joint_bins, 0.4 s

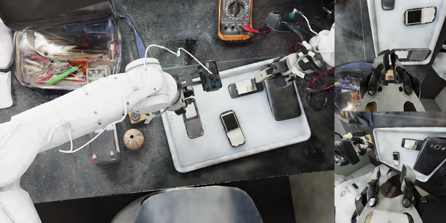R joints 50 -38 -55 -85 62 0 71, 425 -248 176, -6 59 -81, 10 -80 -59, 58. L joints -19 -74 20 -89 -7 -13 -50, 412 -55 92, 5 -37 -93, -99 -14 1, 1. Camera 192 17 1148, 18 -2 -98, -11 -99 0

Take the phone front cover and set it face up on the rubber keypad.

108 137 139 120 158 111 115 123 148 173 112 107 158 109 177 1
